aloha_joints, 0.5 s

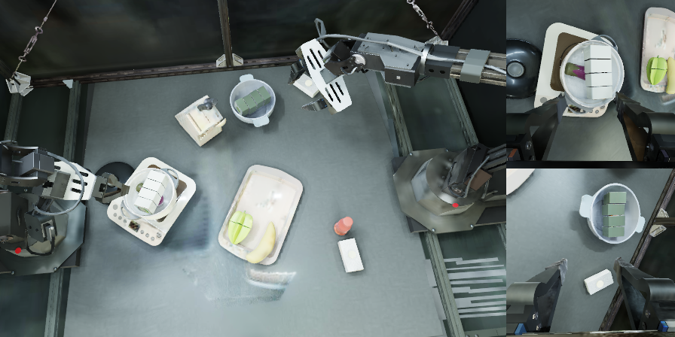R joints -36 -11 31 0 44 117, 216 -153 163, 25 34 -90, 83 40 38, 54. L joints 8 -45 54 0 55 120, 33 252 166, 5 -43 -90, -40 -83 38, 53. Camera -224 -15 849, 37 -2 -93, -10 -100 -1
[0.136, -0.790, 0.951, 0.001, 0.957, 2.090, 0.86, -0.624, -0.194, 0.537, -0.001, 0.762, 2.046, 0.86]

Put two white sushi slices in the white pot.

done
